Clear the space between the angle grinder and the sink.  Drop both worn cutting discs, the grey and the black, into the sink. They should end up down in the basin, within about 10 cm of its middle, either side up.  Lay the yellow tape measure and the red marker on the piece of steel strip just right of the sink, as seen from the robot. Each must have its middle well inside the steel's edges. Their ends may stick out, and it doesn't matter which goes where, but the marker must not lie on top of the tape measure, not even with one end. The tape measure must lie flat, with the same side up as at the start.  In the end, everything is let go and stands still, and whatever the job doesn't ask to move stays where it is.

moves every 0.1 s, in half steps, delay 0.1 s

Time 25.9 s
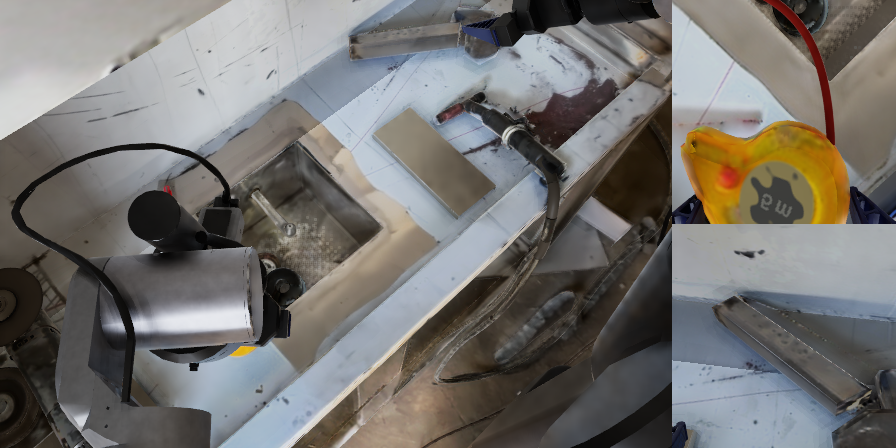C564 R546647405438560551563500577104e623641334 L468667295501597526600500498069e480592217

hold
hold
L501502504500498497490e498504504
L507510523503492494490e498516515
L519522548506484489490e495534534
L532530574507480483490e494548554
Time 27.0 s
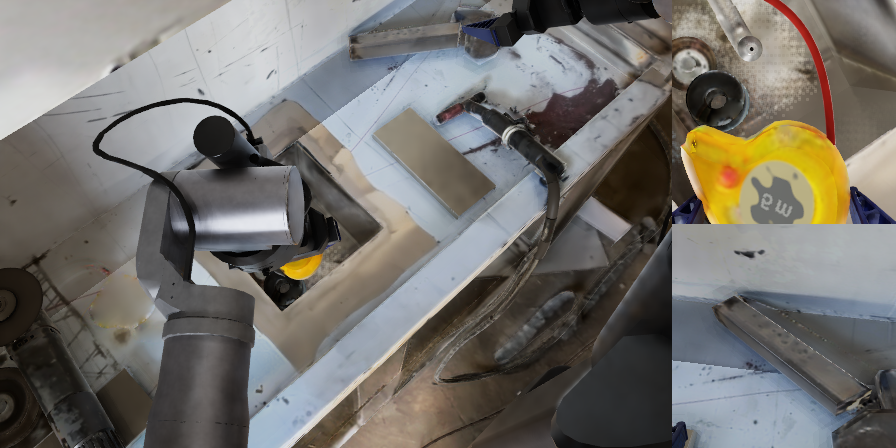C564 R546647405438560551563500577104e623641334 L489678331515594531594477525069e481607248

L618516631490492495490e526508651
L616508619490496504490e536492651
L607502603489498512490e548478643
L593498588493498519490e556466627
L576494572496500522490e558462609
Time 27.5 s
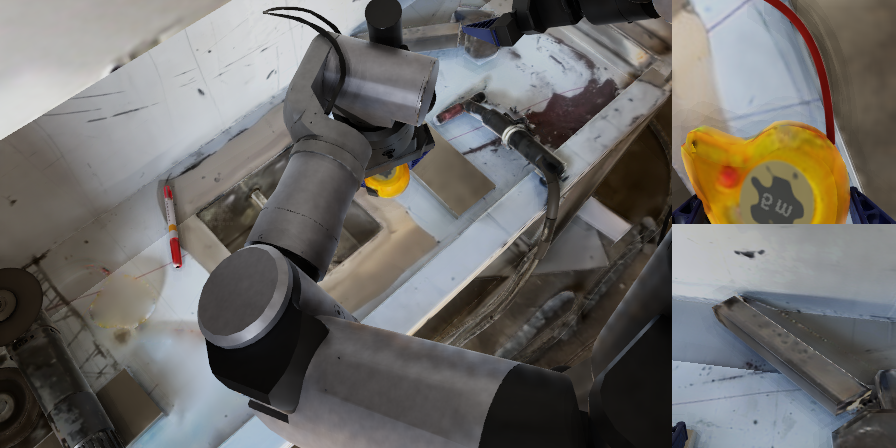C564 R546647405438560551563500577104e623641334 L519680361509597524593483533069e490606283

L558492561499500525490e559462589
L540490550500498524490e553466571
L525490534502500520490e540472547
L509494519502500511490e523484525
L503498506e508494509
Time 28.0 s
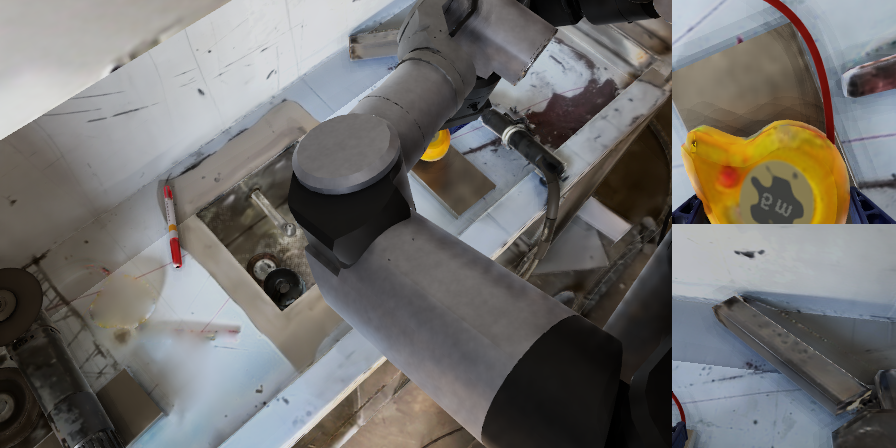C564 R546647405438560551563500577104e623641334 L529678372492597524594499533069e502599301

hold
hold
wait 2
L501502501
L499506501
L500506500
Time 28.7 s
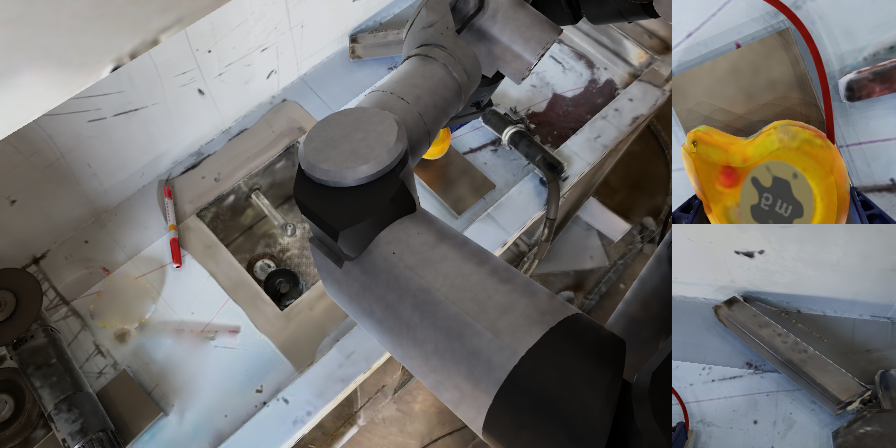C564 R546647405438560551563500577104e623641334 L529678372492597524594500533069e503599302

L500508500
L500510500
L499510499
L501508499
L500508500e501492504
